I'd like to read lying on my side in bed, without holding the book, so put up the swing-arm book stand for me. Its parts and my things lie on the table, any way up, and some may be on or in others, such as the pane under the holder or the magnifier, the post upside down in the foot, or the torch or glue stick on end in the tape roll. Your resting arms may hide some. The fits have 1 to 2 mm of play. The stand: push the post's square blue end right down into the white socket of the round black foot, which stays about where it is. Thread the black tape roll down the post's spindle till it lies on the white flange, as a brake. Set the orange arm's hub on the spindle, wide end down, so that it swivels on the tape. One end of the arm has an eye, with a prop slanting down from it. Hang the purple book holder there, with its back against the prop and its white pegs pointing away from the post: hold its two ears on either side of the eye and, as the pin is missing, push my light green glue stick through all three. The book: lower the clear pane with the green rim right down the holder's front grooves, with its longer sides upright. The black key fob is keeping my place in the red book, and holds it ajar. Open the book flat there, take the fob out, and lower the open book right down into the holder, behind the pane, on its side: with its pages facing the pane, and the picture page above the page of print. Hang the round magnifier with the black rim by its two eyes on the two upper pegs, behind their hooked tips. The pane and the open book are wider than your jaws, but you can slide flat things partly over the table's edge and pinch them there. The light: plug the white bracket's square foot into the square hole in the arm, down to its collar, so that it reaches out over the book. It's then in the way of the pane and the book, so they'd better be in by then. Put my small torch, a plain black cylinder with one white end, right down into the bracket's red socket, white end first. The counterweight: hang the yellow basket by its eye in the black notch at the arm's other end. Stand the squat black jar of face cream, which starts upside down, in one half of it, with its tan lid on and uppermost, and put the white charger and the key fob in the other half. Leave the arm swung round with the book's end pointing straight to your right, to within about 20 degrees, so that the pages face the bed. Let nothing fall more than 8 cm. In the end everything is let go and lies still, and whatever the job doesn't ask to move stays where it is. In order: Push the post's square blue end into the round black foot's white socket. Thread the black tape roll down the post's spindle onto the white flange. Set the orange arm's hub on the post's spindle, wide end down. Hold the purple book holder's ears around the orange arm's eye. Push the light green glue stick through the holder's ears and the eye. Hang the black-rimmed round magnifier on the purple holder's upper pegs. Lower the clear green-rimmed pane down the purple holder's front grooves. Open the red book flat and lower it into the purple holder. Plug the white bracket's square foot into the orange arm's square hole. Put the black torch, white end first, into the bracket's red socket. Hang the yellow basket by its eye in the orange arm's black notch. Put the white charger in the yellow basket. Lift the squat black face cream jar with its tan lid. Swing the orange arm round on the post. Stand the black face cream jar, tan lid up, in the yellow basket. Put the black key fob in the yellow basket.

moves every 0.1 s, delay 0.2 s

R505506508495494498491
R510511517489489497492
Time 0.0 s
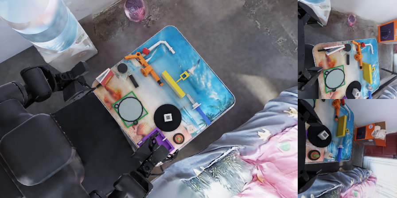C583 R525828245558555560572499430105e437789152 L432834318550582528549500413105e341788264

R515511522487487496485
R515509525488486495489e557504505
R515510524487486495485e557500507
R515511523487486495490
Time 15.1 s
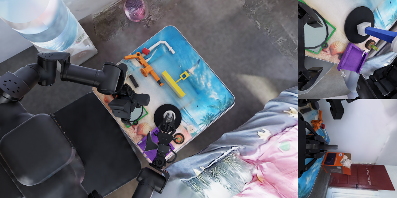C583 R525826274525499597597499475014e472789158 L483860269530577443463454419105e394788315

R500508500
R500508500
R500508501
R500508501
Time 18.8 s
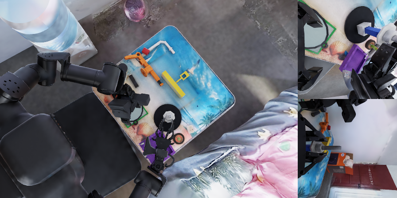C583 R522835267525500597597500475031e469791160 L483860269530577443463454419105e394788315

R500496492
R500496492
R500495493
R500495496
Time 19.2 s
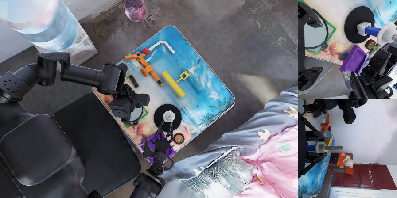C583 R522835264525500597597500475031e469790158 L483860269530577443463454419105e394788315

R501496499
R502496500
R502496500
R502495501
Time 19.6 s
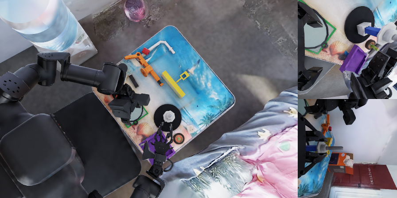C583 R521835263525500597597500475031e469790157 L483860269530577443463454419105e394788315

R502495501
R502496501
R502497500
R502497500
R502497500
R502497500
R502497500
R501498501
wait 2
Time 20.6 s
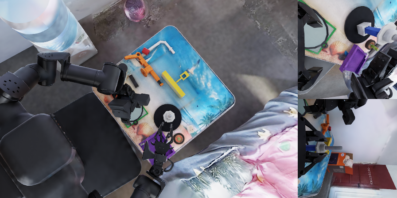C583 R522834263525499597597500475031e469789156 L483860269530577443463454419105e394788315

hold
R503499497495503504507
R506498495489506509507
R504497493488506511512
R501498494488506511508
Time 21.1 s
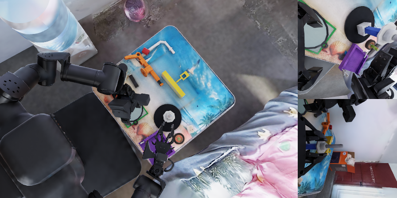C583 R524835262530509595595504469037e470787152 L483860269530577443463454419105e394788315

R501501494488506511512
R502500494488506511508
R503502494488507511512
R504502494488507511508
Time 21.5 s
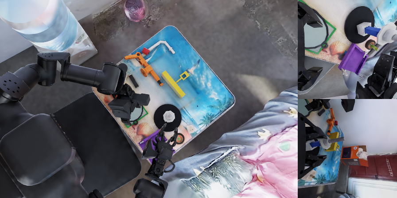C583 R526836259537531588590513458050e473779143 L483860269530577443463454419105e394788315

R504503495488506511512
R505503495488506510508
R506502496488507510512
R507503496488507510508
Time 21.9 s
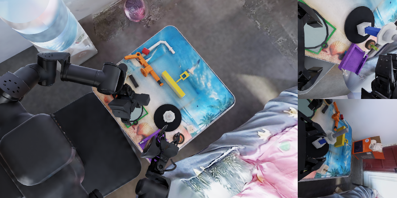C583 R528840255538556573580519444065e478775141 L483860269530577443463454419105e394788315

R508504496488507510512
R509505496488507510508
R508505498489507510512
R510506497489507510508
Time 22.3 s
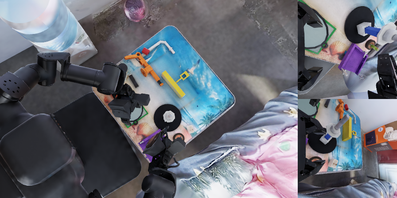C583 R530843252535573559572520433076e482776145 L483860269530577443463454419105e394788315

R509508497488507510508
R510509496488508510505
R509511497488508511500
R510512497488507511500
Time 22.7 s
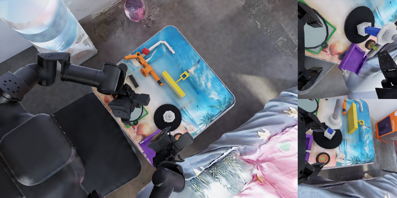C583 R533849249527588538559516421087e487780155 L483860269530577443463454419105e394788315

R510512497488507510500
R509514497488508510500
R507515497489507511500
R506513498491506510500
